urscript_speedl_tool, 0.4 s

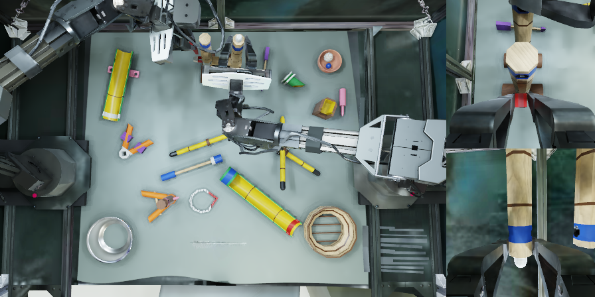R 38 655 298, 6 25 97, -100 -3 7, 26. L -73 692 305, 57 82 -2, -6 2 -100, 11. Camera 854, 0 100 7, 100 0 0

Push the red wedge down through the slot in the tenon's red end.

speedl(in_tool([0.000, 0.000, 0.000, 0.00, 0.00, 0.00]), a=5) # right
rq_move(255) # right
speedl(in_tool([-0.004, 0.000, 0.013, 0.00, 0.00, 0.00]), a=5) # left
rq_move(255) # left
